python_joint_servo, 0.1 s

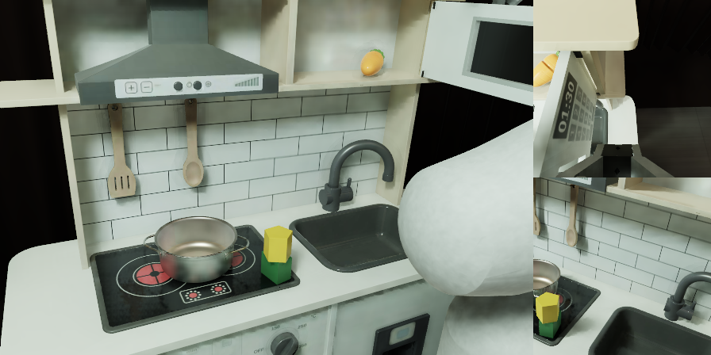R joints -4 -43 -33 -136 -13 120 17, 319 -288 382, 39 -4 -92, -4 -100 2, 0. Camera -196 347 397, 83 -40 -39, -42 -91 4
arm.servo_j([-0.072, -0.747, -0.584, -2.380, -0.222, 2.087, 0.296])
arm.gripper.move(0.000)

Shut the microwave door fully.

arm.servo_j([-0.058, -0.763, -0.599, -2.398, -0.192, 2.104, 0.259])
